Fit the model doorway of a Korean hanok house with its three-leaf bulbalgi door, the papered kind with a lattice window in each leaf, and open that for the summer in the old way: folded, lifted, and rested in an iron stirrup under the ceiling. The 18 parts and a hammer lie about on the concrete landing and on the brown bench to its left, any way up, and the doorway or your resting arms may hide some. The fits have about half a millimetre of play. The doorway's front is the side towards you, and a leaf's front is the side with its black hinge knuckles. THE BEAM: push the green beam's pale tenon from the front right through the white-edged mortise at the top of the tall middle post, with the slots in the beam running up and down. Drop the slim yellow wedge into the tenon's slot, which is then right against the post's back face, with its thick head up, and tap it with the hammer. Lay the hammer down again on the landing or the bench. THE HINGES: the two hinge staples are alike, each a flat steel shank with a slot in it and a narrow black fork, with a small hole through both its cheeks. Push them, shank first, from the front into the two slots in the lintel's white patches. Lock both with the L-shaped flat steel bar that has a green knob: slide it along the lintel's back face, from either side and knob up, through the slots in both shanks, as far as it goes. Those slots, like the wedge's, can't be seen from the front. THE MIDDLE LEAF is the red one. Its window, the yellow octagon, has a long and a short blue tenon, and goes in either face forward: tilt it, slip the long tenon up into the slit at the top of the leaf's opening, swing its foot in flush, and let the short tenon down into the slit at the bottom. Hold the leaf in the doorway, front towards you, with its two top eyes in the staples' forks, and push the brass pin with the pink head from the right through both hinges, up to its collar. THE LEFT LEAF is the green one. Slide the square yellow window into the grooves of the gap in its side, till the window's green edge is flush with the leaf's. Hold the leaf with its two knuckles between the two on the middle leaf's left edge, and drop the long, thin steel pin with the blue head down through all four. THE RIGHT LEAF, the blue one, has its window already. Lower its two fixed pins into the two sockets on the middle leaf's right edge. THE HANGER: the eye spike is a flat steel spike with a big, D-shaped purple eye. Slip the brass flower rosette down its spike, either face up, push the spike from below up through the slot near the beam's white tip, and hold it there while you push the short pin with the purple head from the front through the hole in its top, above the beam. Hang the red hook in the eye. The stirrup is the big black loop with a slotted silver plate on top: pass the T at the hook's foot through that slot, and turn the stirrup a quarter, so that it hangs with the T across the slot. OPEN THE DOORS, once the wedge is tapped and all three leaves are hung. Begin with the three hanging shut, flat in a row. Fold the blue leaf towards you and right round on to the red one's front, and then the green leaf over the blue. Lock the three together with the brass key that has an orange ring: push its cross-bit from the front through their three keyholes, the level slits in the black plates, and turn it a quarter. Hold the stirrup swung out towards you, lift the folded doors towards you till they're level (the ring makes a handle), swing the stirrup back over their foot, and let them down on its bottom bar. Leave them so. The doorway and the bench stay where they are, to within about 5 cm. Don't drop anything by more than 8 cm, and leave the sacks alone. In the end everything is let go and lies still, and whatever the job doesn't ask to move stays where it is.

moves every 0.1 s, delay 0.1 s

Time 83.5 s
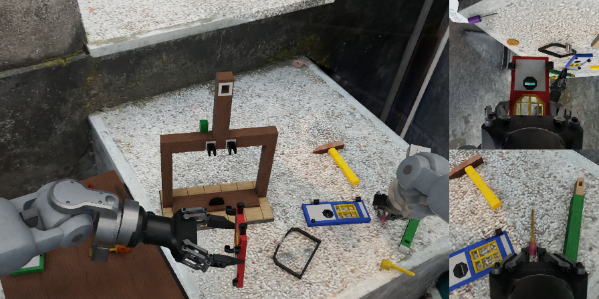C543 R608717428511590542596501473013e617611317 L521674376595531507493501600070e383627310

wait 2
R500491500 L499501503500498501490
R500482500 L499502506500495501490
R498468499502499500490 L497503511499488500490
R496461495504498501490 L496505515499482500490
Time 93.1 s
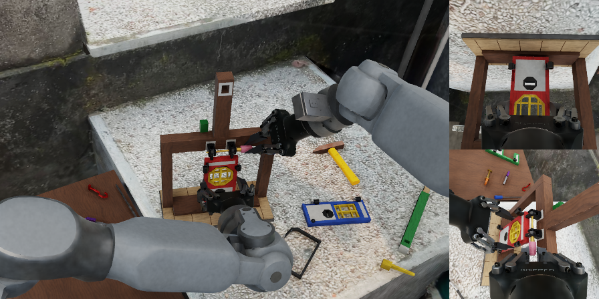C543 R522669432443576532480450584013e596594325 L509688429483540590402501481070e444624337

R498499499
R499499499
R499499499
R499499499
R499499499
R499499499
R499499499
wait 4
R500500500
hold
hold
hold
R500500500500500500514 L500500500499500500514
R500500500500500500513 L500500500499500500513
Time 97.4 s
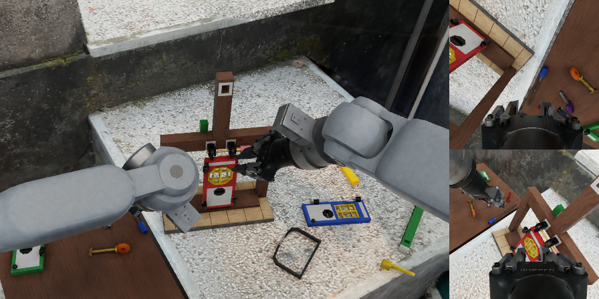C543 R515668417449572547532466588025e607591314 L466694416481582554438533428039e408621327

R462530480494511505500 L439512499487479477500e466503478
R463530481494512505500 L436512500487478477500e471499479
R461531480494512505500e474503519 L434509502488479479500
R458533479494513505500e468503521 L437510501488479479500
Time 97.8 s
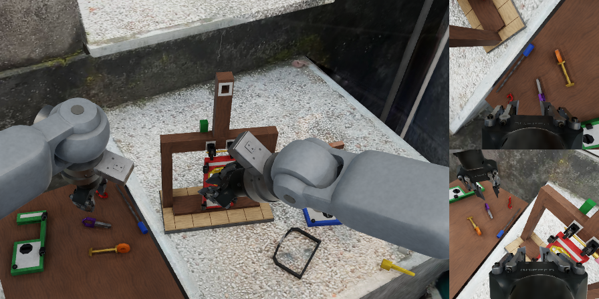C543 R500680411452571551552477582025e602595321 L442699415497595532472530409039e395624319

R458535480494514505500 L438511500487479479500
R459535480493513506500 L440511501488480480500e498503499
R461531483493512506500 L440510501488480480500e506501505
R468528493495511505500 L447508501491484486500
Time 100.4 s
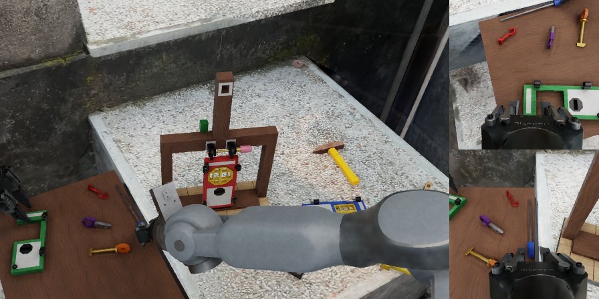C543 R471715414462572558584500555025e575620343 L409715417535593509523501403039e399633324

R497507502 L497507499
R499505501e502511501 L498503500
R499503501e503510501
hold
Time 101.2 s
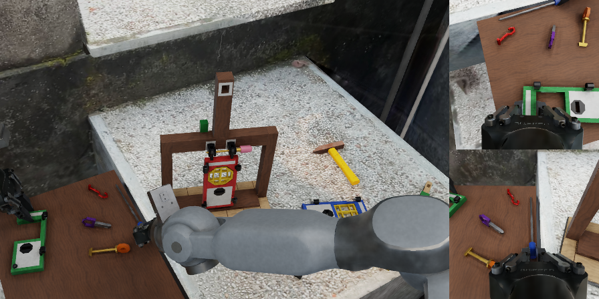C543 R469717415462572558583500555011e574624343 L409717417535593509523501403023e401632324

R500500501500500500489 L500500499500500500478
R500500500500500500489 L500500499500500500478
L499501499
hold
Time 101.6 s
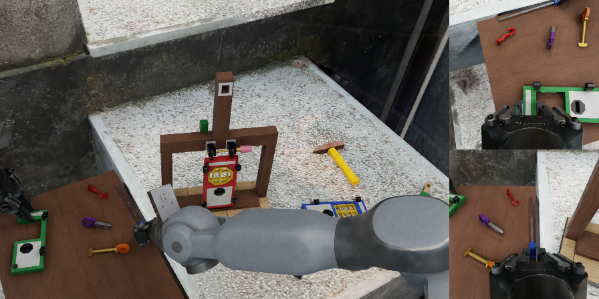C543 R470717415462572558584500555011e574624343 L409717417535593509522502403023e400632324

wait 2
R500491500
R500482500
R501470501502497500490
R502465501505494500490
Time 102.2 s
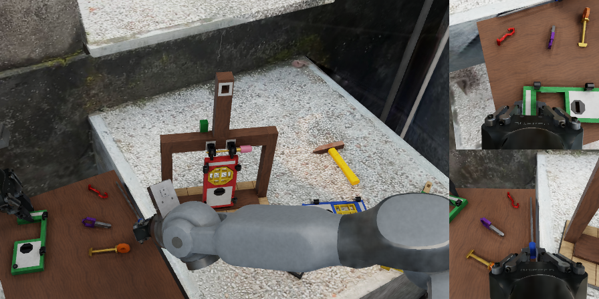C543 R470713415462572558583500556011e576622343 L409717417535593509522502403023e400632324

R506466503512485498490e526488492
R509472502517477496490e532489489
R515475502521475496490
R516472502524474495490
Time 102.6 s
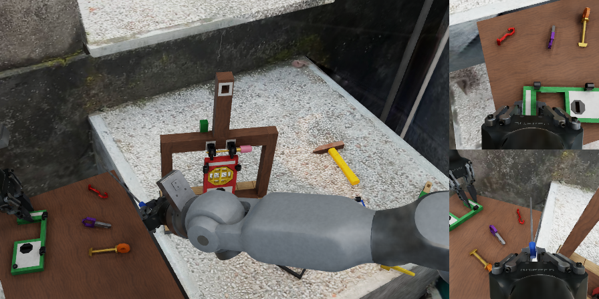C543 R471699417449562560565483574011e585616339 L409717417535593509522502403023e400632324

R517472502525488501490
R517471505527501509490
R510485496516511513490
R508494495504518517490
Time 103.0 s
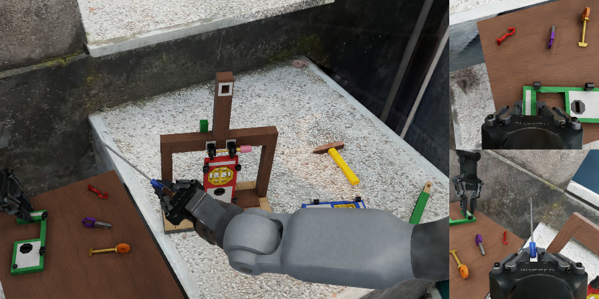C543 R478685420441534573559456568011e594616335 L409717417535593509522502403023e400632324

R502491494501518517490
R501492495501517515490
R501487496508508500490e489508506
R504483497513500485490e495489501
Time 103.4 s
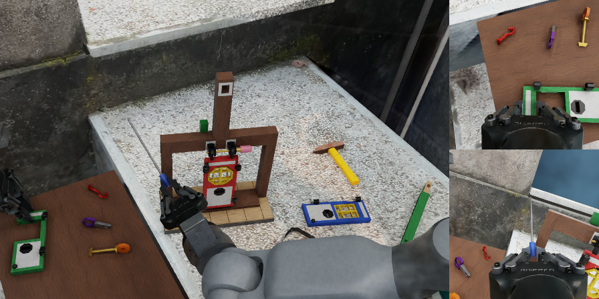C543 R482681420457518588581465547011e592624338 L409717417535593509522502403023e400632324

R507486499517499480490
R505496496518498478490
R502506492519498474490
R504504493521498472490
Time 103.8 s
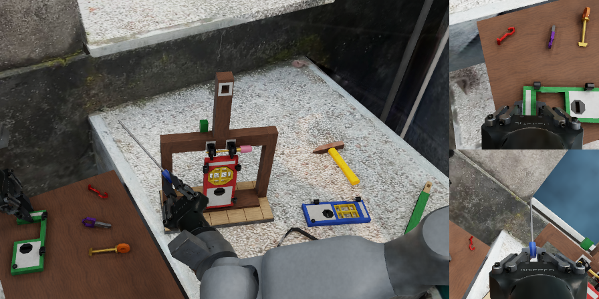C543 R484676419460509591565433535012e587619338 L409717417535593509522502403023e400632324

R503505491522498470490
R505505492524498469490
R503505491524497469490e483496503
R505505493524498469490e485498502
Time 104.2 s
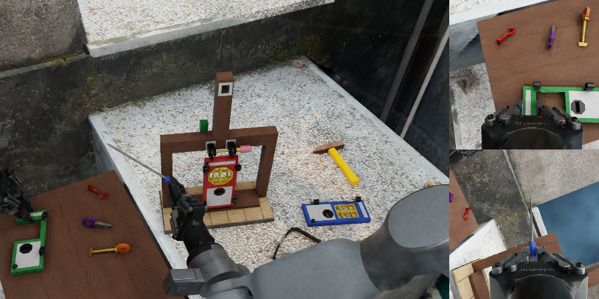C543 R485676416458497591526404509012e578613340 L409717417535593509522502403023e400632324

R507505495523499470490
R505505494523498470490
R504499498510496487490
R503497502495494504490
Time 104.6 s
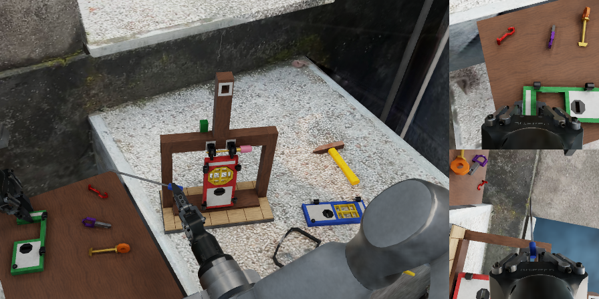C543 R487677413453489587486403480012e572611341 L409717417535593509522502403023e400632324

R501491505484493518490
R501491506477493525490e540500491
R500487506475493528490e546506490
R502486507475493529490
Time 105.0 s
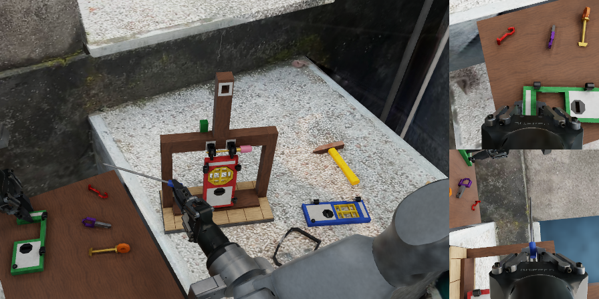C543 R487675414445495583514401504012e581608338 L409717417535593509522502403023e400632324

R501489507475493528490
R502489509475494528490
R502487509475494528490
R501488508476493528490e531523490
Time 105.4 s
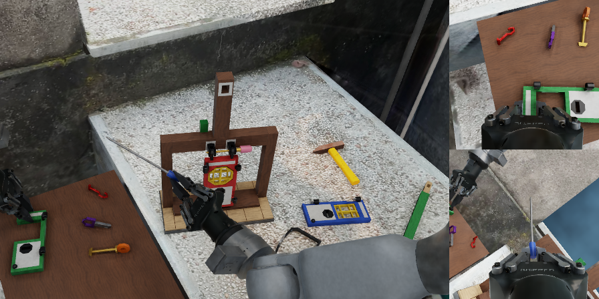C543 R486672417437500578551424542012e596613333 L409717417535593509522502403023e400632324

R502488509478494526490e526525492
R503491509479495524490
R502490508481495522490
R502491507482495521490
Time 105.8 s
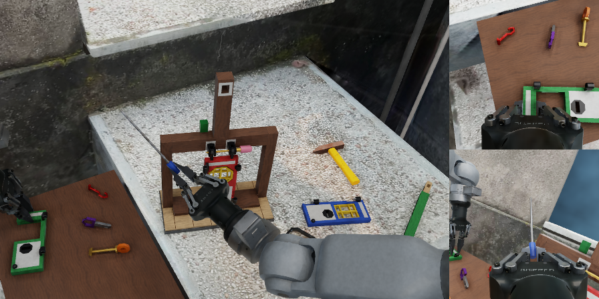C543 R485669419429499571567465566012e605621329 L409717417535593509522502403023e400632324

R505486506498491512490
R507483505514487504490e510524496
R512484509522488494490e509518495
R515484511526489488490
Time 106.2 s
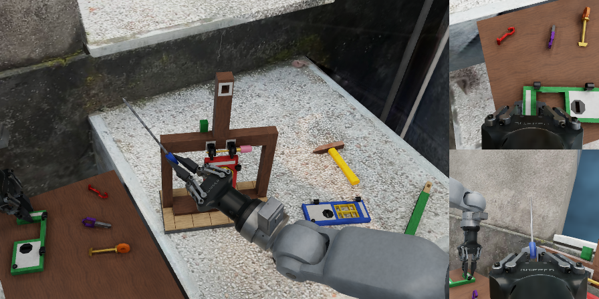C543 R485663419419488557557470576012e609627328 L409717417535593509522502403023e400632324

R513479509528490482490
R513480509528492478490e506487494
R510479507527492475490e507485493
R512478509526494474490
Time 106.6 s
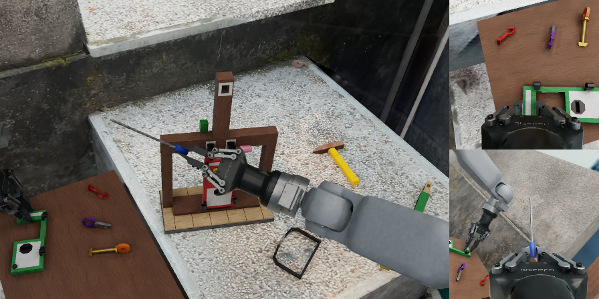C543 R489657420407496538529429564012e611624326 L409717417535593509522502403023e400632324

R510476508526494473490
R510478506525494471490
R508481505523495469490e496469493
R507480504523495469490e494470493
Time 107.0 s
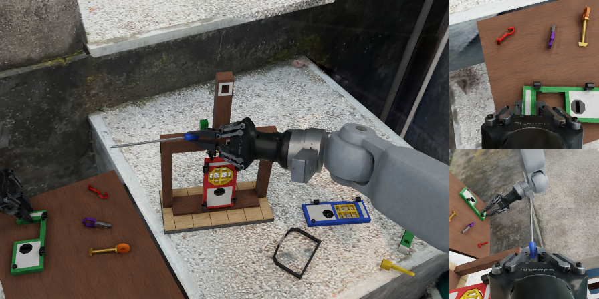C543 R493650422409526532486407535012e610612323 L409717417535593509522502403023e400632324

R505478503522494470490
R504479503522495469490
R505481503521496468490
R505483501520497467490
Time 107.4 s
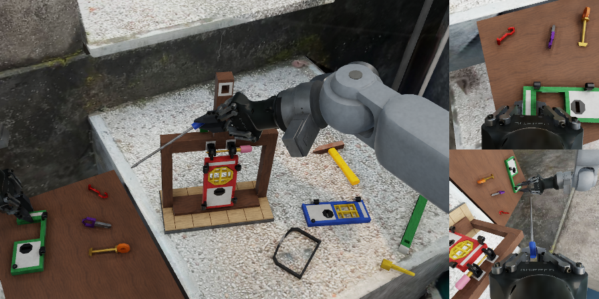C543 R497643423427556539441419505011e605597320 L409717417535593509522502403023e400632324

R504484500520497467490
R503484499520497466490
R504486500519498468490
R503486500517498469490e468472492
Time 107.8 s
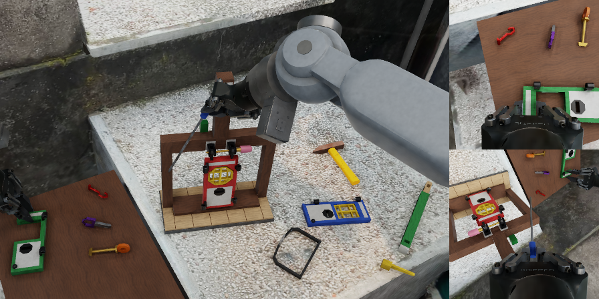C543 R499637424458572555410459486011e593582317 L409717417535593509522502403023e400632324

R504491500514499474490e472480494
R499492498511499480490
R501495498507499487490
R501497499505499491490
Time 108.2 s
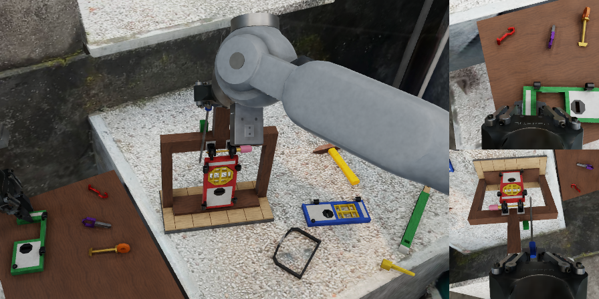C543 R500633424483572567402495480011e583573314 L409717417535593509522502403023e400632324

R503499501502500495490
hold
hold
hold
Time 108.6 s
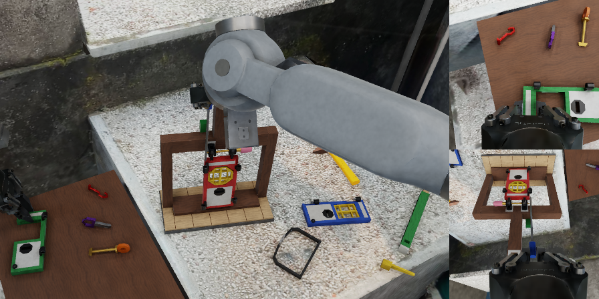C543 R501632424487571569402502480011e580572314 L409717417535593509522502403023e400632324

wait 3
L500491500
L500482500
L500469501502500500490
L500460503504500500490
L497459501509500502490
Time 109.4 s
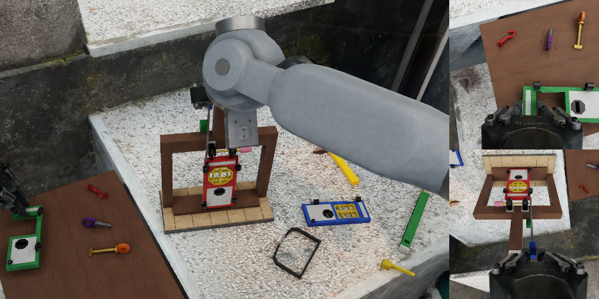C543 R501632424487571569402502480011e580571314 L407710416534594510523502403023e397628321

L497461500513500503490
L510469496514502503490e465470458
L526476496514503503490e473476462
L543483493515503504490
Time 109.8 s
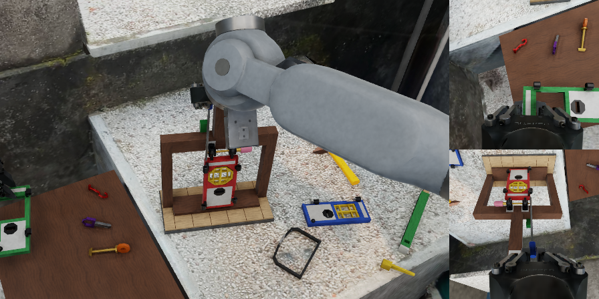C543 R501632424487571569402502480012e580571314 L405696417529591529524522406023e383618307

L553487493517502504490
L568486491520503505490
L573483490522503506490
L576483488522504506490
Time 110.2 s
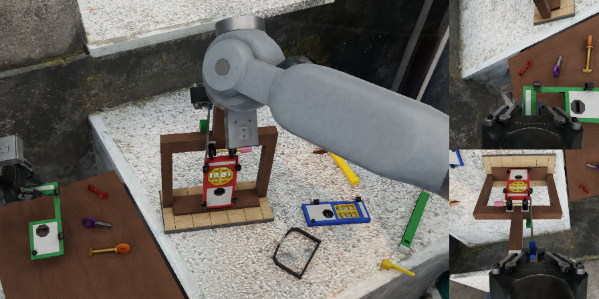C543 R501632424487571569402502480012e580571314 L423691416521582553523549416023e374616294

L573484489522503506490
L558488490516503504490
L545492490511503503490
L532490496510501502490e508487509
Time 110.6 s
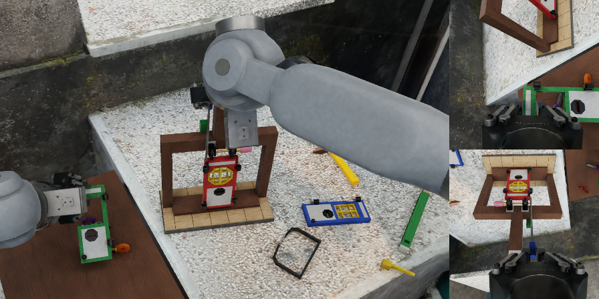C543 R501632424487571569402502480012e580571314 L446686413517565574517572433023e373617293

L530493496508501501490e514471511
L525492497508501503490
L525493497509501503490
L526494496509501503490
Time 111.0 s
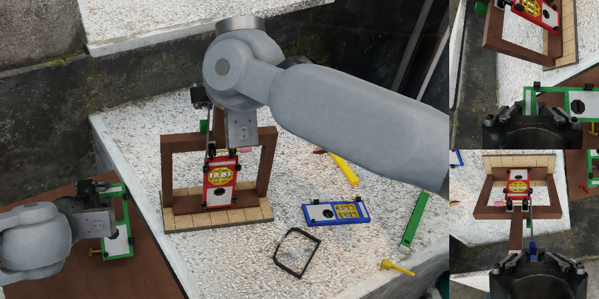C543 R501632424487571569402502480012e580571314 L456683412516555582515581443023e378609298

L526494496508501503490e527471519
L526492497509500503490e530472520
L526492497509500503490
L529494496509501504490
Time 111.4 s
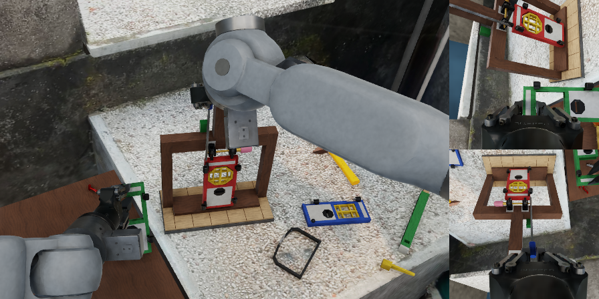C543 R501632424487571569402502480012e580571314 L466681410513544589512588455023e389600305

L532493496511501504490e540484527
L535492496512501504490e547487531
L536492496513500504490
L533493502513500504490
